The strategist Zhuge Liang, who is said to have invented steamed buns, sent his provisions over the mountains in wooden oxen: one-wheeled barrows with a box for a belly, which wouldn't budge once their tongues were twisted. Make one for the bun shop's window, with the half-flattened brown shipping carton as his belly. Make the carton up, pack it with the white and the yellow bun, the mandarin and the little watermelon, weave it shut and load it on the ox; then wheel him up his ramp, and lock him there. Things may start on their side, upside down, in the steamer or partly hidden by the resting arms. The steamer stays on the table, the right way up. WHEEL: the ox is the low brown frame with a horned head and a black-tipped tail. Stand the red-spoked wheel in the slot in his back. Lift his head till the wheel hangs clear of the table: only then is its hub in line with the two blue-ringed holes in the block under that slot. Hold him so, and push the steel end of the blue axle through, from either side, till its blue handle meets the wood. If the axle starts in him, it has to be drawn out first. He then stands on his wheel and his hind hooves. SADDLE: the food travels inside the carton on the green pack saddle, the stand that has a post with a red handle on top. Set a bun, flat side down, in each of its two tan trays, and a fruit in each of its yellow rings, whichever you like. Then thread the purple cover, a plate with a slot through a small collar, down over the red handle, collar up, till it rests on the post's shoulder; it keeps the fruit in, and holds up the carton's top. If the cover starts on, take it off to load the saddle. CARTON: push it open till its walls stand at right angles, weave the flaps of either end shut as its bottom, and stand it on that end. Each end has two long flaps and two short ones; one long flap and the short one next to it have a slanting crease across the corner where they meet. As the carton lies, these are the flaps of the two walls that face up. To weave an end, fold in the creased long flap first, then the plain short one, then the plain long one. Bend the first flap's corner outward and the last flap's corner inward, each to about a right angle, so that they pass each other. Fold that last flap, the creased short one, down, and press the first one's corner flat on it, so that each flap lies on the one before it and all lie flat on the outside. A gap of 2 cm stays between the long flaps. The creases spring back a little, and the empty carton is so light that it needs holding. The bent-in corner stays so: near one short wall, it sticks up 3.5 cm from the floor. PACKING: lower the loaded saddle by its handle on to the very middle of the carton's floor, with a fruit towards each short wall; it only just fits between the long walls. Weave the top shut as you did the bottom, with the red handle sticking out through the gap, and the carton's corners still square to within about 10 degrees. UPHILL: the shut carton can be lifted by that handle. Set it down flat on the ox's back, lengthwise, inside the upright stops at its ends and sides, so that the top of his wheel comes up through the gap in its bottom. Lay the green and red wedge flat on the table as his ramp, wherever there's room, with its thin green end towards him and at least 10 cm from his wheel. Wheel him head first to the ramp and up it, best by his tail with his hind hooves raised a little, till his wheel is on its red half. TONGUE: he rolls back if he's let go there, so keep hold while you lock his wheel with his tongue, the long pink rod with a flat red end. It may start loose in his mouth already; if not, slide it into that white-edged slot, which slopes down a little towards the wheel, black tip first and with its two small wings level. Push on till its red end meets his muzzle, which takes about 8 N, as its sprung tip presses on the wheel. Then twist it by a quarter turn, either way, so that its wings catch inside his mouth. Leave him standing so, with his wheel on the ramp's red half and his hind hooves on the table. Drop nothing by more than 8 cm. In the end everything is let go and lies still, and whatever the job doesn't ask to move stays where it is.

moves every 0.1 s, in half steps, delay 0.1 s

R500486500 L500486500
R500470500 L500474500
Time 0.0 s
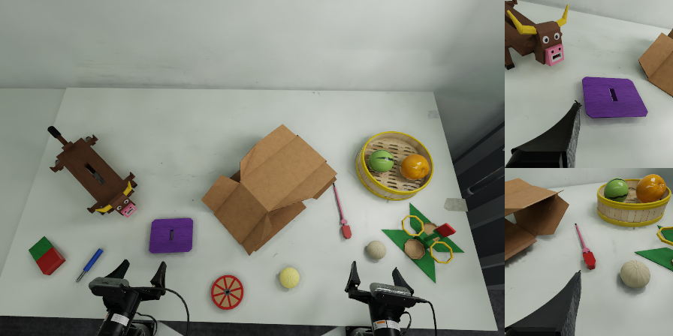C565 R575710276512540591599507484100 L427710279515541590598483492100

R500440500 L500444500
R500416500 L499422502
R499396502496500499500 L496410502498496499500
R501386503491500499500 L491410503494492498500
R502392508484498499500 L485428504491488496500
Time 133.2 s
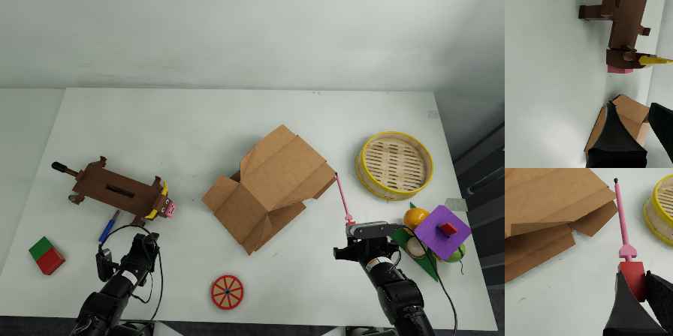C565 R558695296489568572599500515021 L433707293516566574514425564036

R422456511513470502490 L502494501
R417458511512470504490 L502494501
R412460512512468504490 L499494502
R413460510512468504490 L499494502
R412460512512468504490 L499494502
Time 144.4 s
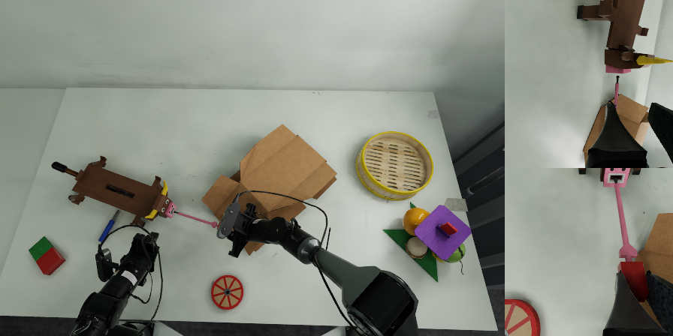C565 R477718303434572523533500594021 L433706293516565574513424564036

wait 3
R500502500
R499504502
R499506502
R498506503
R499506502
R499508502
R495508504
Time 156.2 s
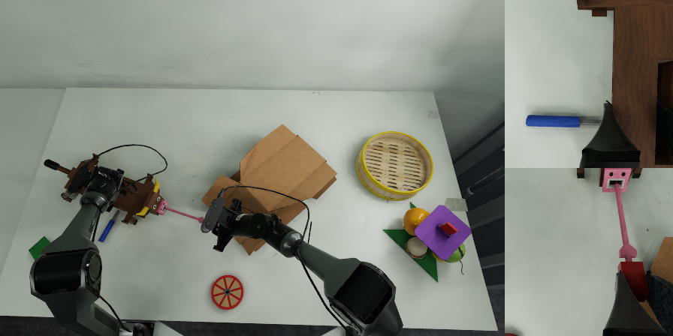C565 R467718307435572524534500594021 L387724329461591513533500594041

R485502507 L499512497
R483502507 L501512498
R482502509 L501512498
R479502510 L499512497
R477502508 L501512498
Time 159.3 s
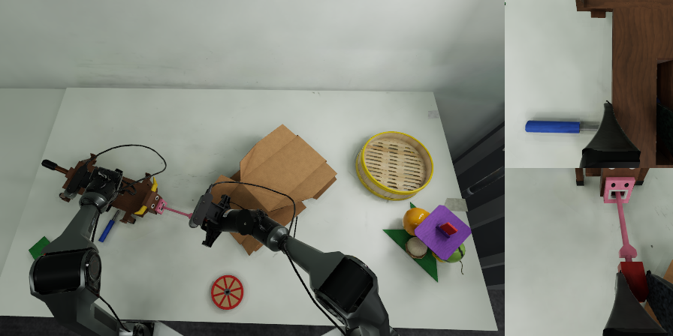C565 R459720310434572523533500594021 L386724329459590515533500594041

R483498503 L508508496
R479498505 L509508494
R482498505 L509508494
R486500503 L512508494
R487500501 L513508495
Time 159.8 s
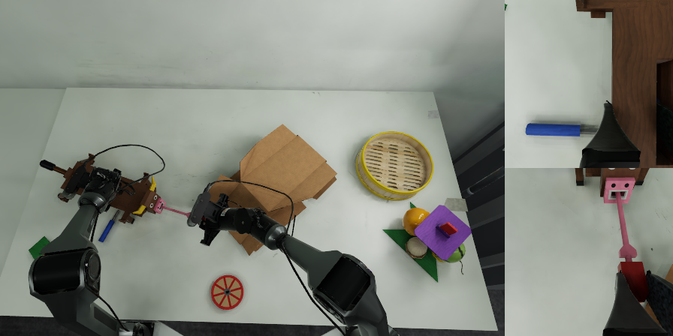C565 R458719311434572523533500594021 L385724329459590515532499595041

R487500501 L513508495
R487500501 L513508495
R487500501 L513508495495502497490
R487500501 L513508495495502497490
R489500502 L513508495
R490500500 L515508496
R490500500 L515508496
R490500500 L515508496
R490500500 L515508496
R490500500 L515508496
R490500500 L515508496
R490500500 L515508496
R490500498 L512508496
R492500494 L511508495
R492500494 L507508497
R492500494 L506508499
R494500498 L507508497
R496500502 L508508498
R497500505 L508508498
R497500508 L508508498
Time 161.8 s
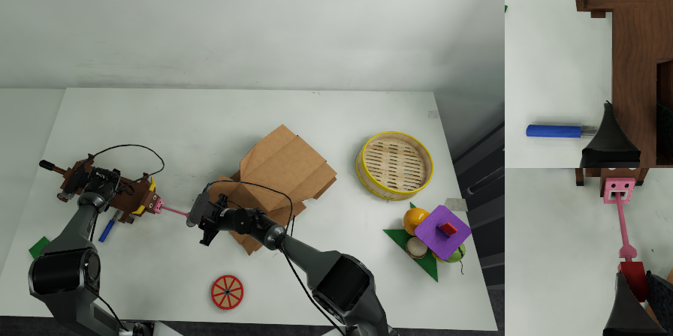C565 R457719311434572523533500594021 L384724329459590515533499595041

R497498505 L508508498
R496496502 L508508498
R494498501 L508508498
R494500498 L508508498
R494502498 L508506498
R494504498 L509506497
R493502500 L508506496
R492500502 L508508496
R489500502 L509508497
R485500504 L509506497
R488500504 L509508497
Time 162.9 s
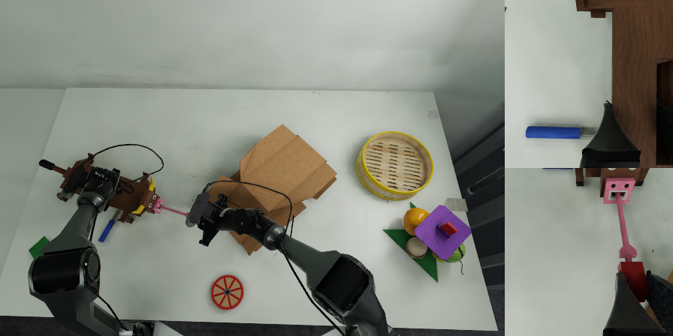C565 R457719311434572523533500594021 L384724329459590515533499594041

R489500502 L511508495
R492500502 L513506495
R492500502 L513508495
R492500502 L513506495
R492500502 L513508495
R492500502 L513508495
R492500502 L513506495
R492500502 L513506495
R492500502 L513508495
R492500502 L513508495
R492500502 L513508495
R492500502 L513508495
R492500502 L513506495
R492500502 L513506495
R492500502 L513508495
R492500502 L513508495
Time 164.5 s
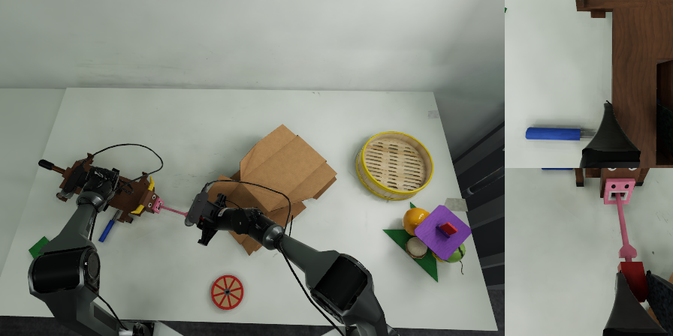C565 R456719311434572523534500594021 L384724329459590515533499595041

R498500499 L513510495
R504500498 L513512495
R511500495 L513516495
R516500494 L513518495
R516498494 L513518495
R516494494 L513518495
R516496494 L512518494
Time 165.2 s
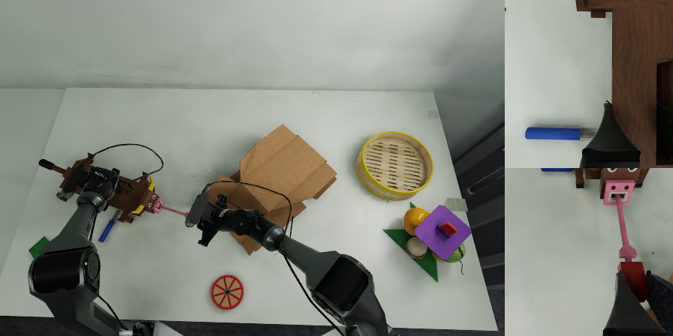C565 R457719311434571524534500594021 L384724330459590515533499594041

R515496496 L512518494
R509496497 L511518495
R505496496 L512518494
R501496498 L512518494
R497496501 L512518494
R495496504 L512518494
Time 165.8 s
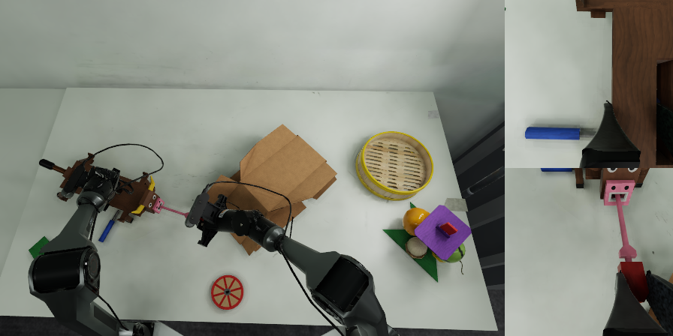C565 R456719311434571524534500594021 L384724330459590515533499594041

R491498506 L512518494
R489498505 L512518494
R489498505 L511518495
R492498504 L512518494
R496498502 L512518494
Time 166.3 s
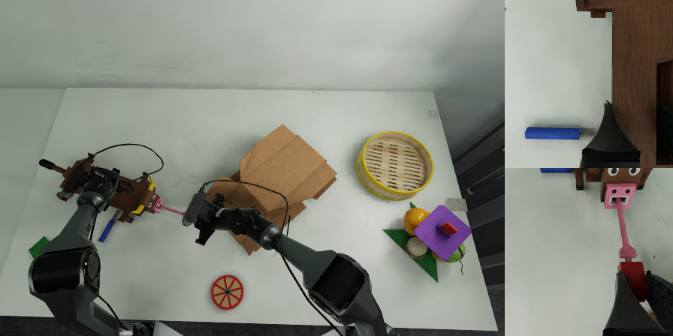C565 R455719311434571524534500594021 L384724330459590515533499594041

L512518494
L512518494
L512518494
L512518494
L512518494
L511518495
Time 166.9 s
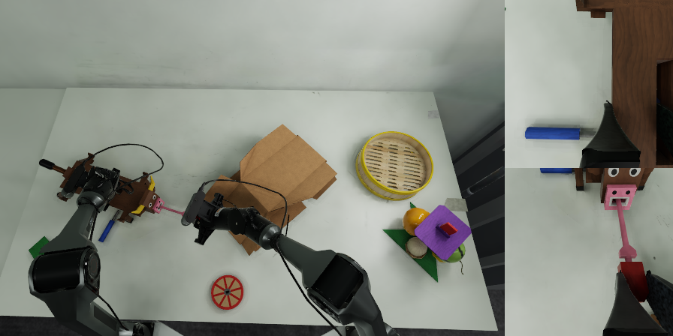C565 R454719312434571524534500594021 L384724330459590515533499594041

L511518495
L512518494
L512518494
L512518494
L512518494
L512518494
L512518494
R493500503 L511518495
R487500505 L510518492
R478500507 L512518494
R474502509 L512518494
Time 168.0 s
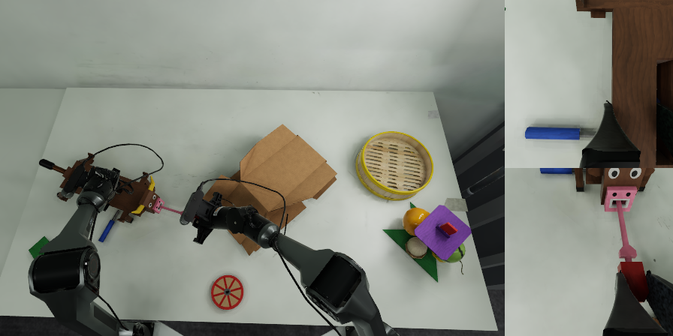C565 R453719312434572523533500594021 L384724330459590515533499594041

R472502509 L512518494
R469502510 L511518495
R466502510 L512518494
R468504512 L512518494
R469504510 L512518494
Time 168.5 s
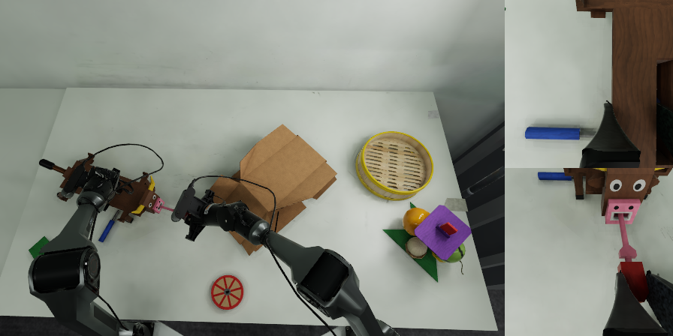C565 R446720314434572523533500594021 L384724330459590515533499594041

R469504510 L512518494
R470504511 L512518494
R470504511 L512518494
R473504511 L512518494
R474502509 L512518494
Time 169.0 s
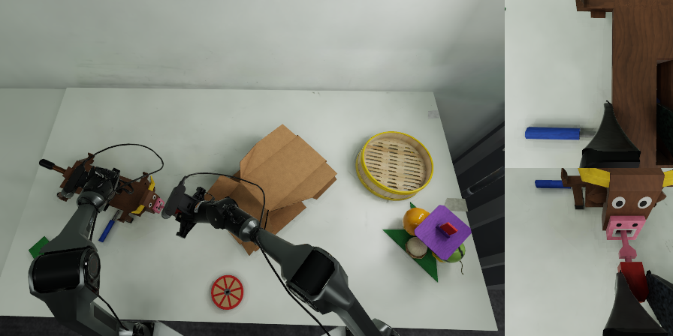C565 R440721317434572523533500594021 L384724330459590515533499594041

R484502506 L512518494
R487502505 L512518494
R487502505 L511518495
R485502507 L512518494
R485502507 L512518494
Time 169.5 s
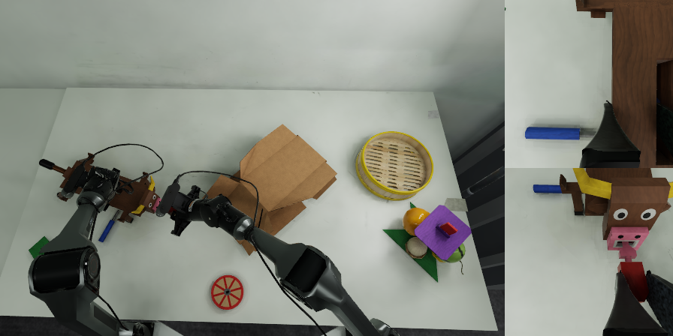C565 R437721318434572523533500594021 L384724330459590515533499594041

R485502507 L512518494
R485502507 L512518494
R489502505 L512518494
R495502504 L512518494
L512518494
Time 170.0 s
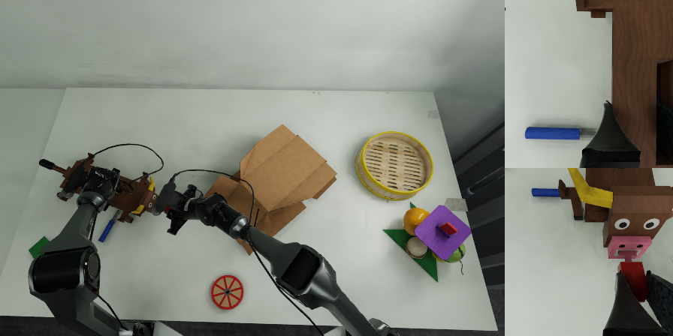C565 R435721319435572523533500594021 L384724330459590515533499594041

L512518494
L512518494
L512518494
L512518494
L512518494
L511518495
L512518494
L512518494
L512518494
L511518495
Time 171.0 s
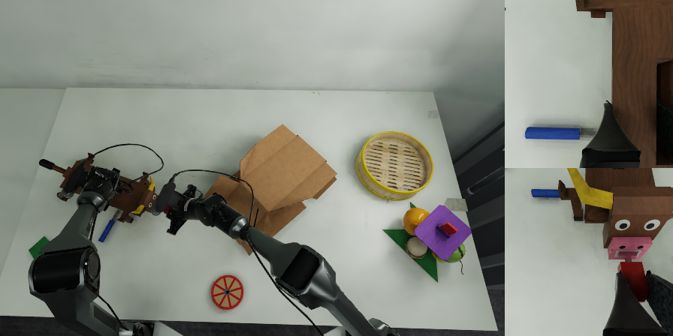C565 R435721319434572523533500594021 L384724330459590515533499594041

L512518494
L512518494
R500500500500500500525 L509514494
R500500500500500500525 L508508496
R509492497500500500520 L506506495
R521486490 L505502496
R541474482 L505502496
R556460475 L505502496
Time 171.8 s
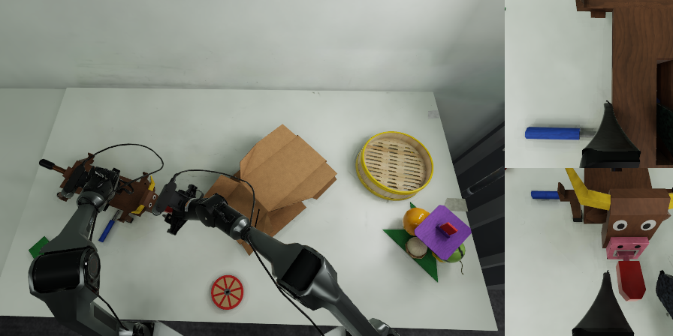C565 R436720317434571524534500594046 L384724330460590515533499594041

R562460470 L505502496
R568466469498498496500 L507502497
R565486455498494489540 L506502499
R564502440496490485540 L506502499
R547510450497492486539 L506502499
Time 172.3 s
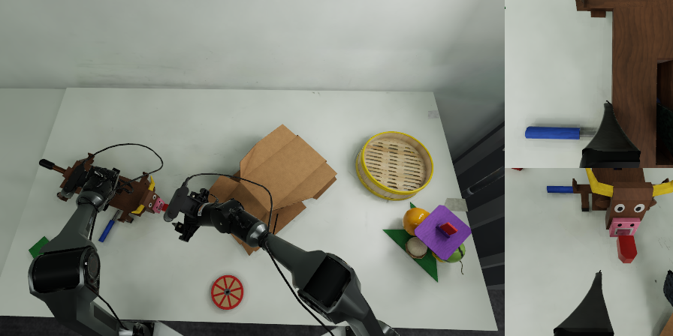C565 R448712310436573523533500594080 L384724330460590515533499594041

R546516444496490485520 L506502499
R548518434497488483507 L506502499
R555520424496486481500 L504502498
R556520419495484479500 L509502497
R557522418495486479500 L515502496
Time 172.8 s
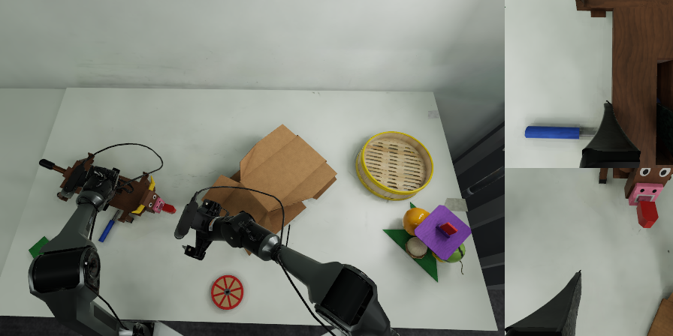C565 R457714299441579518527498596099 L384724330460591514533499594041

R561524416493486478500 L519502494498502499490
R562524414492486477500 L526502491
R564524415492486477500 L530502489498504499490
R565524413492486477500 L531502487
R566524415492486477500 L532502486
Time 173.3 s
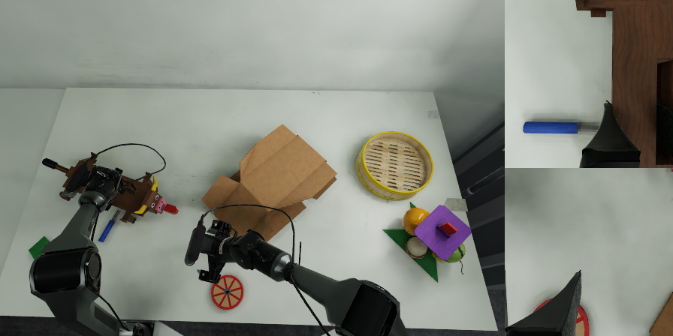C565 R467716283449585512518498598099 L387724330461591515534500594041

R566524415492488477500 L532502486
R564524418492488477500 L530502484500502500490
R564524418493488475500 L530502482
R567522417493488475500 L529500483
R559520432493490478500 L520500485
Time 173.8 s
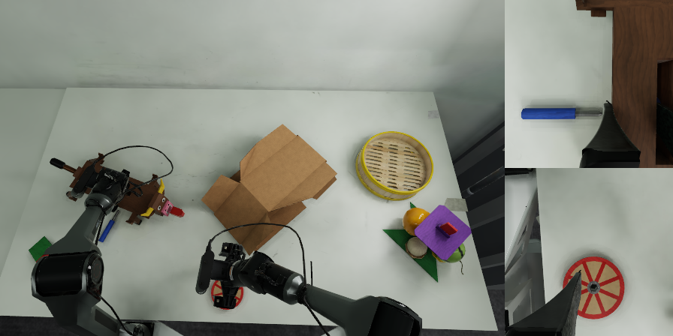C565 R477719268459591506510499599099 L392724328461591516537500593041

R552518446495492482500 L512500486
R538516466495494487500 L508500488
R528512481497496491500 L505500489
R522510486496498492500 L504500491500500500514
R521510488496498492500 L504500491500500500510
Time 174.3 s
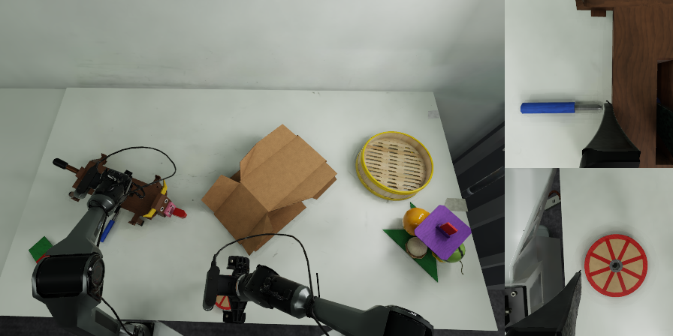C565 R481719263463593504507499600099 L393724328462591516537500593042

R520510489496498492500 L504500491499498502508
R520510489496498492500 L494486501
R520510489496498492500 L488478506507500505500
R520510489497498493500 L487476505508500506500
R520510489497498493500 L487476505508500506500
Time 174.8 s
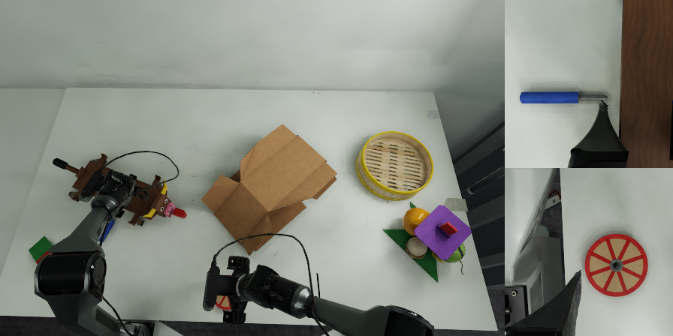C565 R481720262463593503507499600099 L396728326464593512536502593051

R516508491497498493500 L485474507508500506500
R513508492497498493500 L485474507507500507500
R512506494 L485474507507500507500
R510506492 L485474507508500506500
R509506494 L485474507508500506500
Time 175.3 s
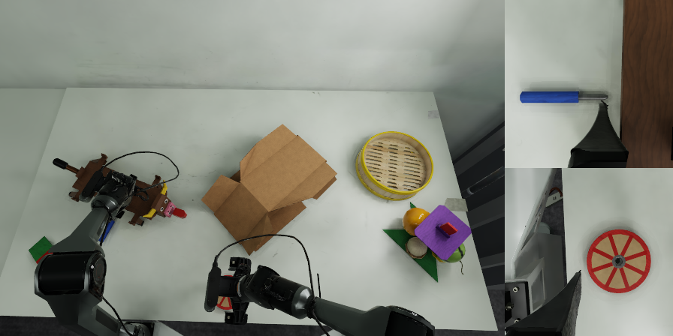C565 R482720262464593503507500600099 L396728326464593512537502593051

R509506494 L485462507508500506500
R508506496 L485450507507500507500
R508506496 L485438507508500506500
R508504496 L485428507508498506500
R508504496 L484424509508498506500
R508504496 L483428507510498507500
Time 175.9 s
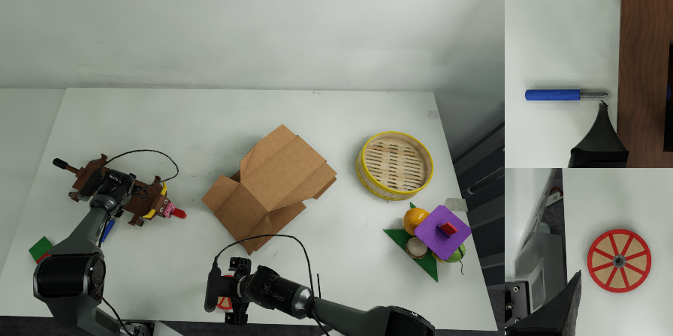C565 R482720262465593503507500600099 L396724325465593511537503593051

R508504496 L483434507510498507500
R508504496 L483438507510498507500
R508504496 L483440510510498507500
R504504498 L483440510512500508500
R504502498 L484438509513500506500
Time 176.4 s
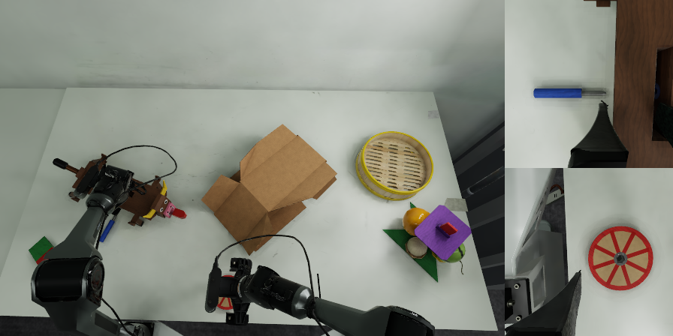C565 R483720261466594502507500600099 L396720325464593510537504593051

R503502499 L484444509513498506500
L483450507510498507500
L483454507510498507500
L483456507510498507500
L484458509512498508500
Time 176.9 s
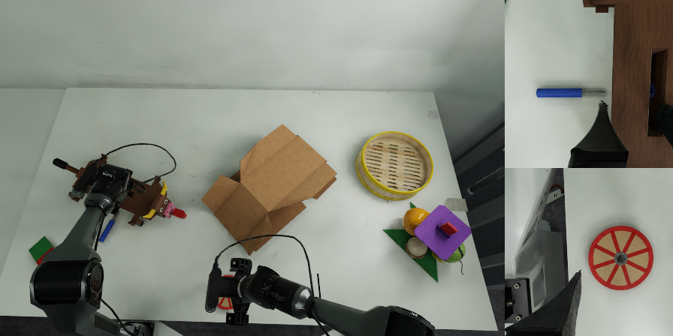C565 R483720261466594502507500600099 L396718325465593510537504593051

L483458510513498506500
L483458510513498506500
L482458509512500508500
L482458509512498508500
L482458509513498506500
L482458509513498506500
L482458509512500508500
L483458510512498508500
L482458509513498506500
L482458509513498506500
L482458509512498508500
L483458510512498508500
L500500500500500500500
hold
L497494501
L491482503505500503500
L487476505508500506500
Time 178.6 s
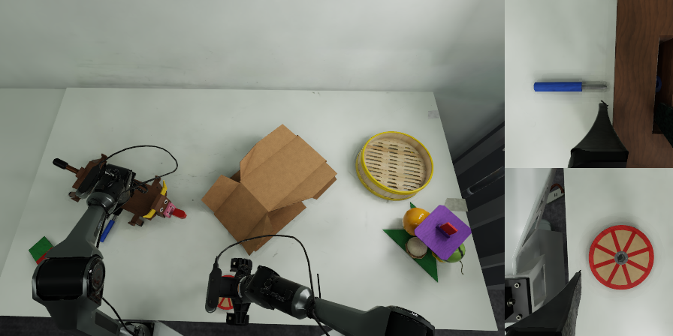C565 R483721261466594502507501600099 L398721325467594508537505593051

L485476507507500507500
L485476507507500507500
L485474507507500507500
L484474506508500506500
L484472506508500506500
L483472507508500506500
L484472506508498506500
L483472507508498506500
L483472507508498506500
L483472507508498506500
L483472507508498506500
L483472507509498508500
L483472507509500508500
L483474507507500507500
L484474506508500506500
L485474507508500506500
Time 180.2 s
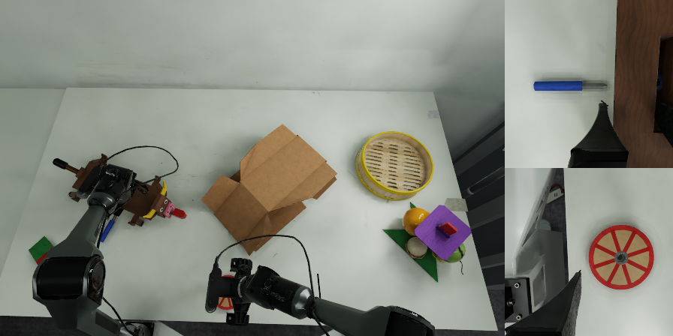C565 R483721261466594502507501600099 L398721325467594507537506593051

L485474507508500506500
L485474507508500506500
L485474507508500506500
L485474507508500506500
L485474507508500506500
L488478506505500506500
L492484504
L495490504
L498492503
